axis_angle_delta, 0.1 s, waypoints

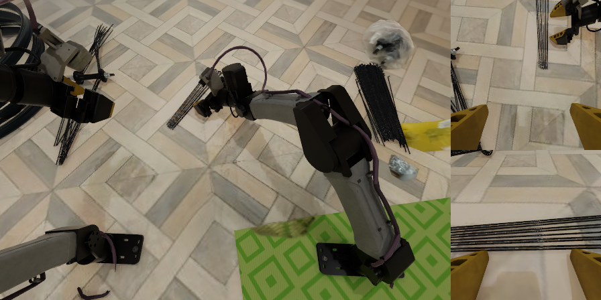R 509 101 12, 46 75 -48, 86 -52 2, 94. L 316 315 225, 50 -25 -83, -45 -89 0, 93. Camera 53 1 553, 40 3 -91, 4 -100 -1

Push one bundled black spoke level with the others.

right position: 0.1 0.6 -2.5; rotation: -0.63 0.76 -0.18 2.4; gripper: 9.4
left position: 0.0 0.0 0.0; rotation: -0.62 -0.58 -0.52 0.3; gripper: 9.4
